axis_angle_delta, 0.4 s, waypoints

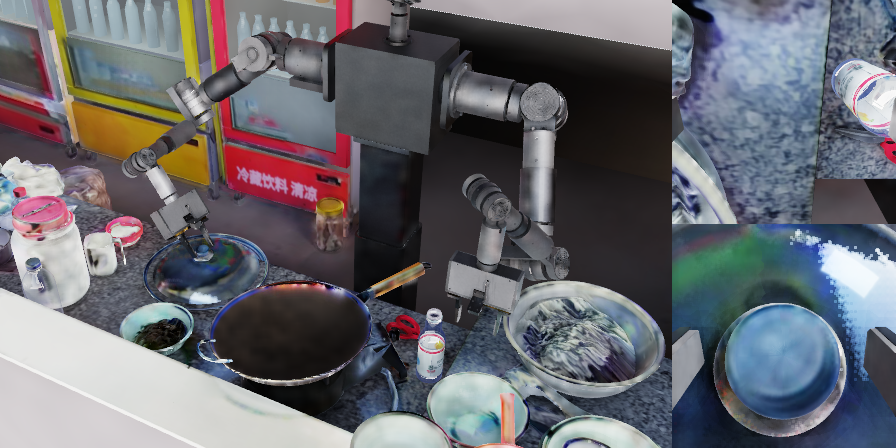R 331 -439 81, 10 61 -79, 99 -15 0, 62. L 459 417 257, 2 -2 -100, 1 -100 2, 80. Camera 1718 737 1381, -73 -39 -56, -47 88 0

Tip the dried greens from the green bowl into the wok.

right position: 0.5 -0.2 2.9; rotation: -0.86 -0.46 0.24 2.4; gripper: 3.9
left position: 0.0 0.0 0.0; rotation: -0.49 0.11 -0.87 0.1
